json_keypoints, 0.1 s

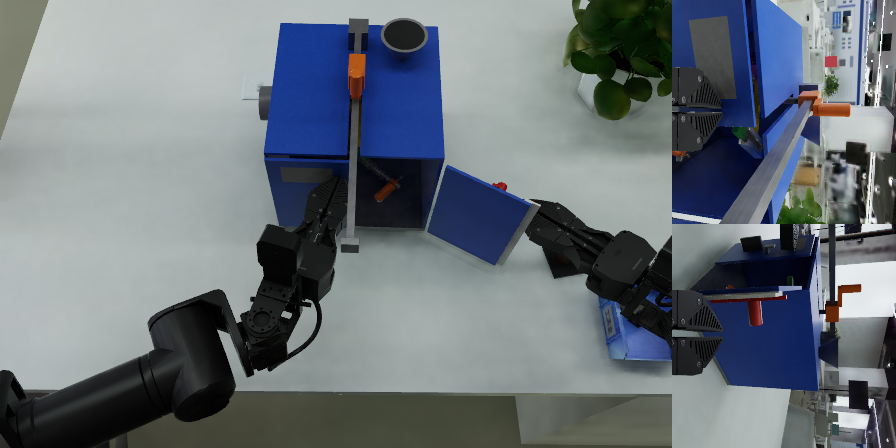R 562 -264 140, 68 71 -17, 72 -69 0, 5. L 580 18 173, 94 -29 -18, -30 -95 0, 4. Camera 159 4 871, 46 2 -89, 1 -100 -1
{"right": {"points": [479.7, -349.7, 160.0, 552.5, -255.6, 139.7, 570.6, -273.0, 139.8]}, "left": {"points": [467.5, 52.9, 194.4, 576.6, 6.3, 173.0, 583.7, 28.9, 173.0]}}

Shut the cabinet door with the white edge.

{"right": {"points": [483.7, -344.2, 158.2, 557.0, -250.7, 137.5, 574.0, -267.0, 137.4]}, "left": {"points": [469.4, 53.9, 196.1, 578.8, 7.7, 174.8, 585.6, 29.8, 174.8]}}
